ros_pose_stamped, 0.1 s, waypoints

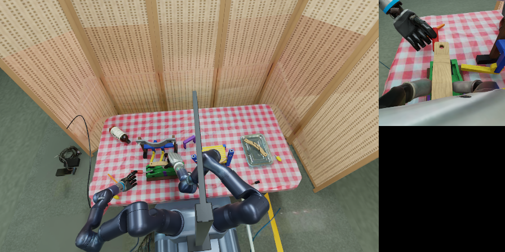R 356 172 151, 0 85 -53, 100 -5 -7, 25, tips -10 92 118, -27 114 147, -30 76 98, -43 78 82, -58 81 72. L 344 351 89, 80 -59 1, 20 25 -95, 19, tips -3 93 114, 16 110 146, 17 78 90, 32 83 76, 51 85 69. Camera -151 23 1282, 56 -2 -83, -7 -100 -2
right_pose: {position: {x: 0.3561, y: 0.1724, z: 0.1514}, orientation: {x: -0.645, y: -0.593, z: -0.327, w: 0.355}}
right_gripper: {position: 0.0252}
right_thumb: {thumb_x: -0.0102, thumb_y: 0.0924, thumb_z: 0.1177}
right_index: {index_x: -0.0272, index_y: 0.1143, index_z: 0.1472}
right_middle: {middle_x: -0.0297, middle_y: 0.0764, middle_z: 0.0977}
right_ring: {ring_x: -0.0429, ring_y: 0.0783, ring_z: 0.0815}
right_little: {little_x: -0.0584, little_y: 0.0812, little_z: 0.0722}
left_pose: {position: {x: 0.3443, y: 0.3511, z: 0.0891}, orientation: {x: -0.212, y: 0.669, z: -0.576, w: 0.419}}
left_gripper: {position: 0.0186}
left_thumb: {thumb_x: -0.0035, thumb_y: 0.0927, thumb_z: 0.1138}
left_index: {index_x: 0.0155, index_y: 0.1097, index_z: 0.1456}
left_middle: {middle_x: 0.0168, middle_y: 0.0783, middle_z: 0.0904}
left_ring: {ring_x: 0.0318, ring_y: 0.0834, ring_z: 0.0758}
left_little: {little_x: 0.0505, little_y: 0.0855, little_z: 0.0685}

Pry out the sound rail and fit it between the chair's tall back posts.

right_pose: {position: {x: 0.3740, y: 0.1616, z: 0.1808}, orientation: {x: -0.668, y: -0.522, z: -0.349, w: 0.399}}
right_gripper: {position: 0.0000}
right_thumb: {thumb_x: -0.0102, thumb_y: 0.0923, thumb_z: 0.1178}
right_little: {little_x: -0.0584, little_y: 0.0812, little_z: 0.0720}
left_pose: {position: {x: 0.3440, y: 0.3512, z: 0.0888}, orientation: {x: -0.210, y: 0.671, z: -0.574, w: 0.420}}
left_gripper: {position: 0.0000}
left_thumb: {thumb_x: -0.0034, thumb_y: 0.0924, thumb_z: 0.1146}
left_index: {index_x: 0.0155, index_y: 0.1095, index_z: 0.1455}
